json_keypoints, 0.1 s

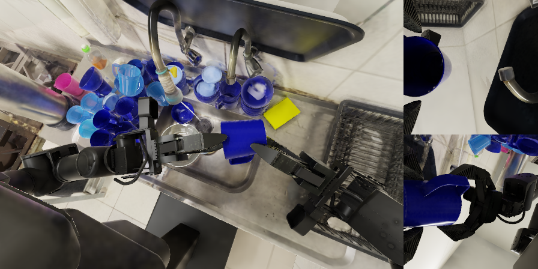R 316 -172 480, 13 96 24, -42 -17 89, 70. L 305 -151 480, 48 -88 5, -15 -2 99, 95. Camera 217 -174 866, 18 24 -95, 37 -92 -16
{"right": {"points": [300.3, -287.2, 451.0, 334.9, -164.3, 440.1, 296.8, -179.4, 520.2]}, "left": {"points": [247.6, -45.3, 473.4, 296.3, -151.9, 536.2, 313.0, -149.5, 422.8]}}

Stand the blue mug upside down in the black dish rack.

{"right": {"points": [301.6, -290.3, 454.3, 333.7, -168.3, 448.8, 300.5, -181.6, 518.5]}, "left": {"points": [245.9, -42.9, 475.8, 295.0, -149.5, 538.2, 311.5, -146.9, 425.2]}}
